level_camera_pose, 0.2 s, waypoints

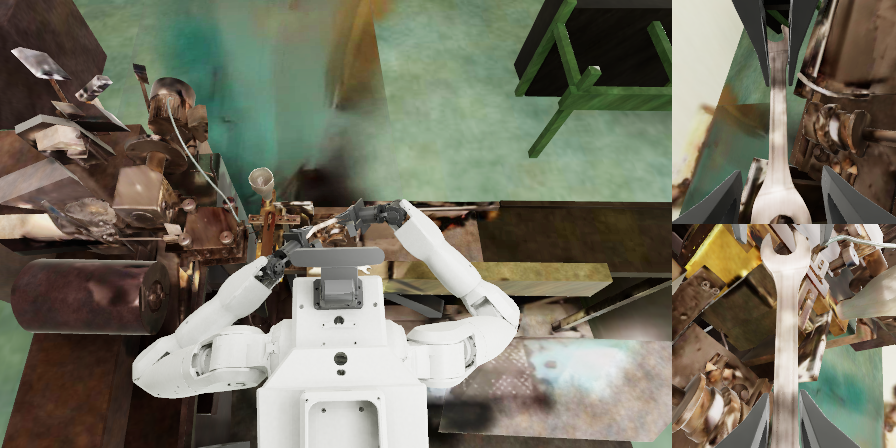R 11 1183 623, -85 51 14, -32 -70 64, 19. L -77 1163 556, 55 43 72, 29 71 -64, 48. Camera 1397, 0 89 46, 100 0 0
R503796406415551514468430564019 L481791389555543572529571436048

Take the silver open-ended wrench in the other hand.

R503796406415551514469430565000 L485792394554541573532571437050
